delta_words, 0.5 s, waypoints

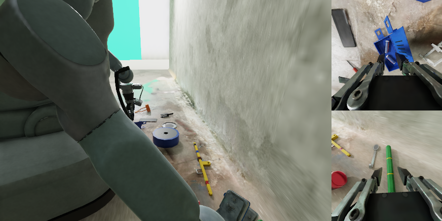R 219 506 324, 54 71 45, 64 0 -77, 45. L -218 472 1051, 7 100 4, -6 4 -100, 29. Camera 558, 0 36 93, 100 0 0

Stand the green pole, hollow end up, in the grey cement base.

R right 1 tipaway 0 open 1 L right 9 down 31 away 14 tipnear 2 cw 7 tipleft 4 close 1
